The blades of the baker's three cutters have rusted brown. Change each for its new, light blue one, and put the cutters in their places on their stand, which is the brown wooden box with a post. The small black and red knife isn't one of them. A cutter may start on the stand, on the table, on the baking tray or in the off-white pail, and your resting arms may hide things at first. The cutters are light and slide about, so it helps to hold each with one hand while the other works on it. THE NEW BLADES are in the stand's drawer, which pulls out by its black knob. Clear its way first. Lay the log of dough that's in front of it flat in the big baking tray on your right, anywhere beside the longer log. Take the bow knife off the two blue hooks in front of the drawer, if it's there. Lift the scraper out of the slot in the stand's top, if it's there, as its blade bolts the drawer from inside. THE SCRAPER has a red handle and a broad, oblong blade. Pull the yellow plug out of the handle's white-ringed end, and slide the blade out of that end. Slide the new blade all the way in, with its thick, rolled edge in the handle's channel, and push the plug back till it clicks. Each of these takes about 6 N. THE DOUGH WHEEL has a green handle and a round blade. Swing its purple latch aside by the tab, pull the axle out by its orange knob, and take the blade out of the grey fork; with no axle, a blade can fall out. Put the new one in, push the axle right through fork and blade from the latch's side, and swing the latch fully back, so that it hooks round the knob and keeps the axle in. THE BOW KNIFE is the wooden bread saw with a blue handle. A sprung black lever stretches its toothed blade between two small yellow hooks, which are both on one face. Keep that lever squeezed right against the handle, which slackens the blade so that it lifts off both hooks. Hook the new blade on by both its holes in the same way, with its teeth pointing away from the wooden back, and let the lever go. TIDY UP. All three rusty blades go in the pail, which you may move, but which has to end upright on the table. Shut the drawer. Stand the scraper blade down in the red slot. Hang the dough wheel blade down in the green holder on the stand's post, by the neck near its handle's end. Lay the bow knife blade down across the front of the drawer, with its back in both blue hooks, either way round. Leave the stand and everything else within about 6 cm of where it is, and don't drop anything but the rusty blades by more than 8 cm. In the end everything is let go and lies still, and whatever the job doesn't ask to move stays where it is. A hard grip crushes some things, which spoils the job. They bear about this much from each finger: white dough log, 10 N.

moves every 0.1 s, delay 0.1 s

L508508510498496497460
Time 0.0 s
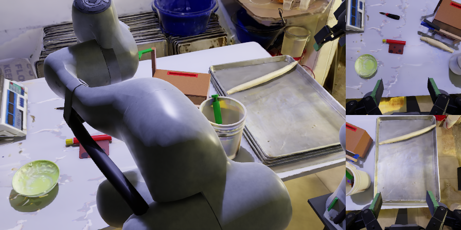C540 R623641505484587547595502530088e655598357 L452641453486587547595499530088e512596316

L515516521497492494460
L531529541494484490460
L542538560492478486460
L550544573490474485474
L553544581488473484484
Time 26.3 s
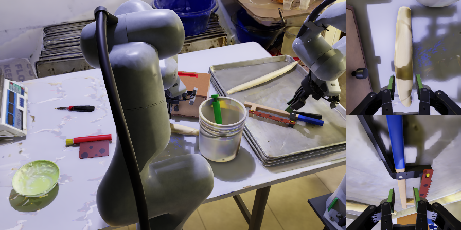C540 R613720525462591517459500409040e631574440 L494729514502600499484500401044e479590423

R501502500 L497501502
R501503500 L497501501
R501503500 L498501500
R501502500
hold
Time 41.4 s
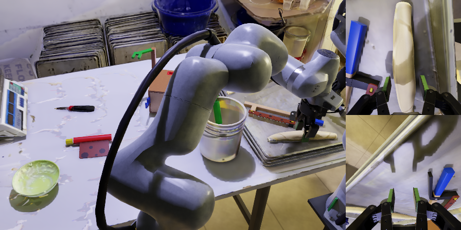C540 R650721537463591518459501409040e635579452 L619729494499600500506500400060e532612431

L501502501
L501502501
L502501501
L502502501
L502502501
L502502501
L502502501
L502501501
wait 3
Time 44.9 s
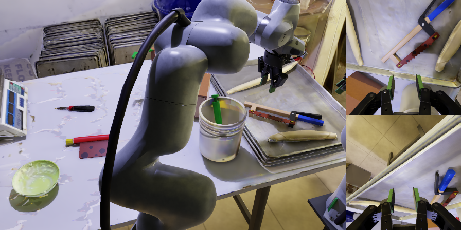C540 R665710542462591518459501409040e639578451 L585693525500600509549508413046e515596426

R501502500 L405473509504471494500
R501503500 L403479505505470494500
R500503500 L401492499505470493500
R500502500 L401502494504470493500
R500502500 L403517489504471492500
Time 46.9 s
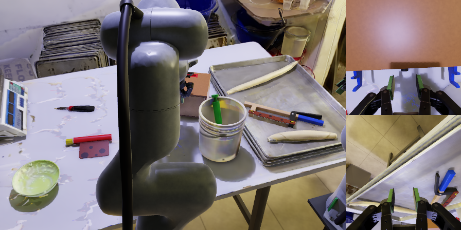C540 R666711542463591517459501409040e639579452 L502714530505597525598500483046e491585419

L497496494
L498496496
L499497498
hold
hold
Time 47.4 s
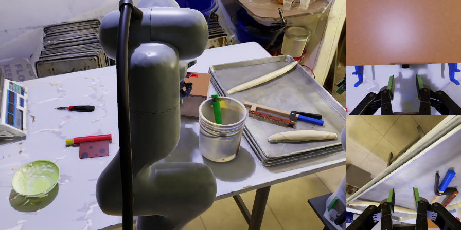C540 R666711542463591517459501409040e639579452 L501713529505596526599499484046e491584418

hold
hold
hold
hold
hold
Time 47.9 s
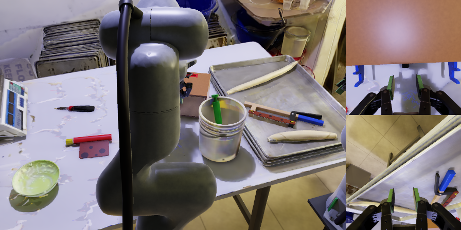C540 R666711542463591517459501409040e639579452 L501713528505597526599500483046e491585418

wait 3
L502512504
L503523508
L504532511
L504537515
L504536517
L504533518
L504521516
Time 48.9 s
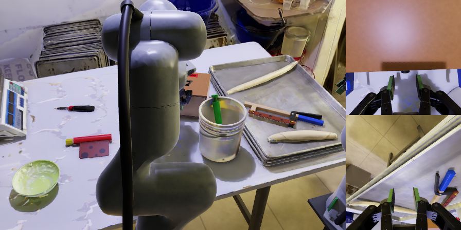C540 R666711542463591517459501409040e639579452 L502725529506597525599498484046e491589424

L504511513
L503503511
L502499509
L502498507
L502499506
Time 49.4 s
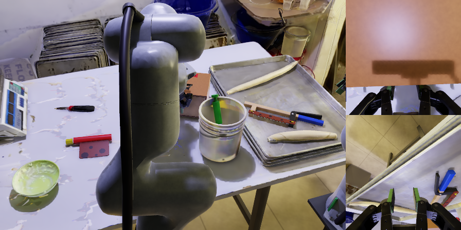C540 R666711542463591517459501409040e639579452 L502727531506597525599498484046e491592427

L502500505
L501501503
L500502502500500502460
L499502501500500501460
L499502501500499501460
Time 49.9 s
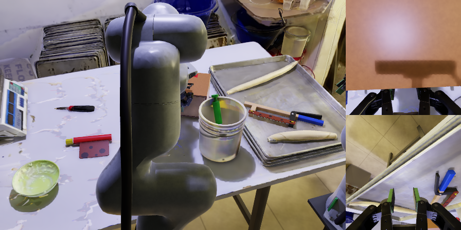C540 R666711542463591517459501409040e639579452 L503727533505597526598500482028e492592428

L500501500500499500473
L500501500500499500480
L500501500500499500480
L500501500500499500480
hold
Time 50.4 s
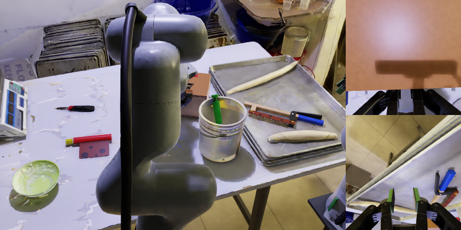C540 R666711542463591517459501409040e639579452 L502727533504597526598500482021e492592428

hold
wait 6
L498501488
L496501476
L494501462
L491501448
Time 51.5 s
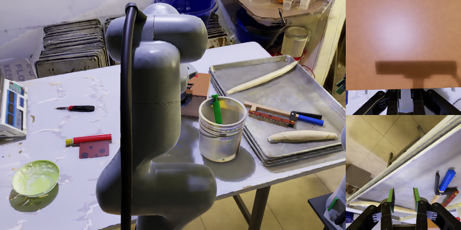C540 R666711542463591517459501409040e639579452 L502727532504596527599501483021e492592427

L489501435
L488501428
L487501425497500500490
L487501424497501500490
L488501431497501499490
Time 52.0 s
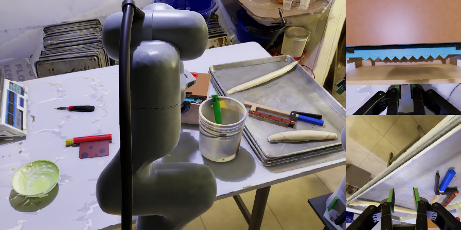C540 R666711542463591517459501409040e639579452 L500727517504596529599501484021e491586420

L489501437497501499490
L492501452497501499490
L494501464497501500490
L496501474497501500490
L496501479497502500490
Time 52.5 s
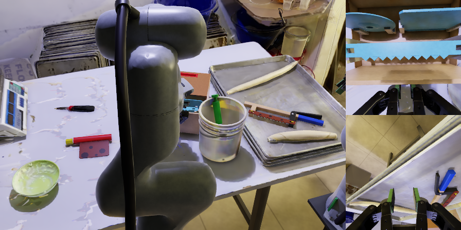C540 R666711542463591517459501409040e639579452 L498727506504596528599501484021e490582414

L497501480497502500490
L497501480497502500490
L497501481497502500490
L497501484
L498500490498501500525
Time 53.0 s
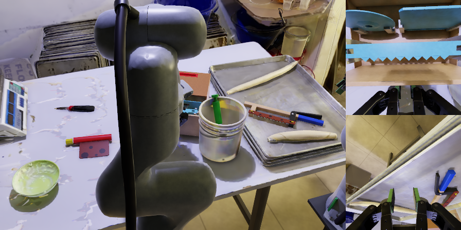C540 R666711542463591517459501409040e639579452 L497728503504596527599500484021e490582413

L500499497499501500525
L500499499499501500525
L500496504501500500515
L501493509
L501492510
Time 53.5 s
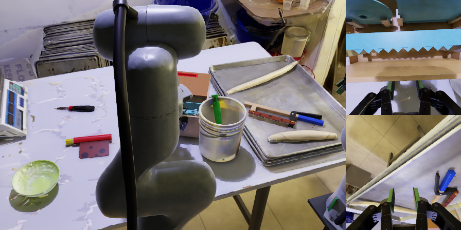C540 R666711542463591517459501409040e639579452 L497729499505597524599500483046e489581412

L501493510
L501496508
L502499506
L502501504
L502502502
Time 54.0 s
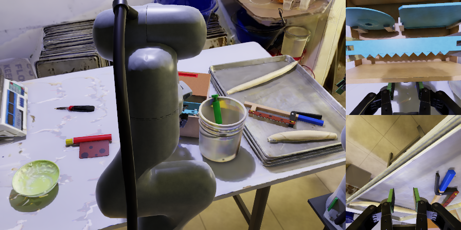C540 R666711542463591517459501409040e639579452 L497727501504596526599500483046e490580411

L502503501
L501492499
L501482497
L500464494
L498448491
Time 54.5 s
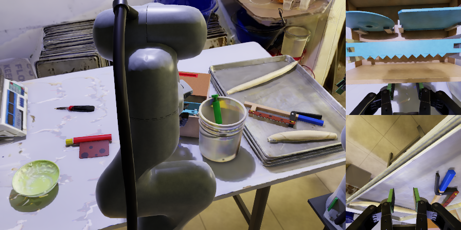C540 R666711542463591517459501409040e639579452 L498725501505596526599499484046e490580409

L495440488
L492438486
L492450484
L492463483
L493481485
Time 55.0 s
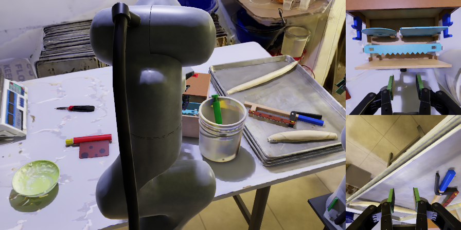C540 R666711542463591517459501409040e639579452 L498706501505596526599499484046e492573394

L493493488
L494500490
L494503492
L494502493
L494501494
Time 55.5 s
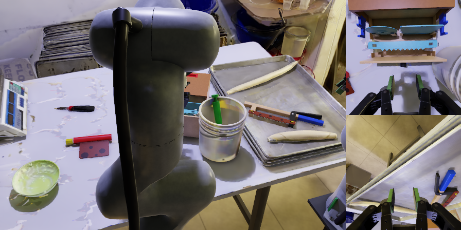C540 R666711542463591517459501409040e639579452 L498702499505596526599499484046e493572389

L495500495
L497499497
L498498498
L500497499
L500498499
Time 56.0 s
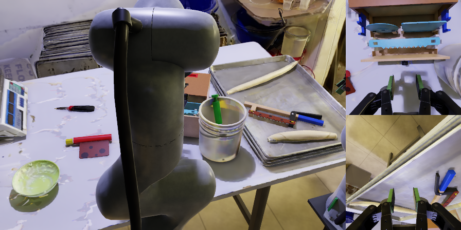C540 R666711542463591517459501409040e639579452 L496703498505597526599500483046e493572388

hold
hold
hold
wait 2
L509495505494497499500
L518489509488495497500
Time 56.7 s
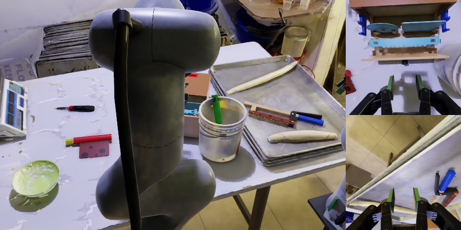C540 R666711542463591517459501409040e639579452 L497703497505597525599500483046e494572388

L533475520480490496500
L544464532475486496500
L551460542471484497500
L553463549468483498500
L552474552466483500500
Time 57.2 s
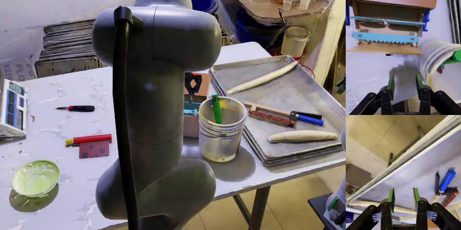C540 R666711542463591517459501409040e639579452 L514685499511599494599489499046e494575395

L549484553466483502500
L544497550467484504500
L540506546468485506500
L531514538474488507500
L523518532480490508500
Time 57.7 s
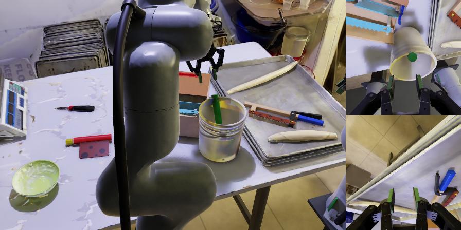C540 R666711542463591517459501409040e639579452 L532675507517590459598490518046e494587420

L511519526488493507500
L502516521494495507500
L496513516498496506500
L493511513500496506500
L493511511500496507500
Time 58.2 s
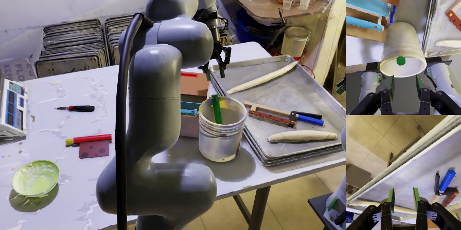C540 R666711542463591517459501409040e639579452 L538676512518584448597494523046e496601435

L493513509500496507500
L493514508500498506500
L495513507500499504500
L497510505
L499505503
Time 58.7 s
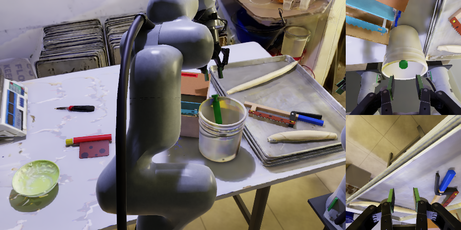C540 R666711542463591517459501409040e639579452 L536679514515584448596499526046e497603437

hold
L499497500
L499496500
L499497499
L499498498
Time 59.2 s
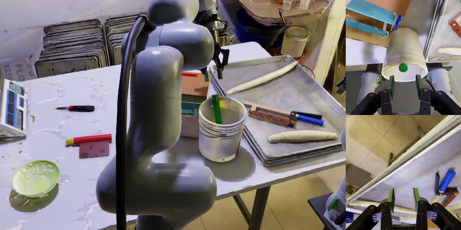C540 R666711542463591517459501409040e639579452 L536680515515585449596499527046e497604437

L499499497
L499499497
L499499497
L499499497
L499499497
L500508491
L500517485
L502524482501500499500
L502527481
L502524482
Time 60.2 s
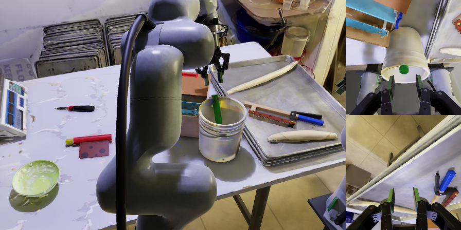C540 R666711542463591517459501409040e639579452 L537685511513584448596501527046e497602436

L502520484
L502514489502501497500
L502509493502500497500
L502506496502500497500
L502505497502500497500
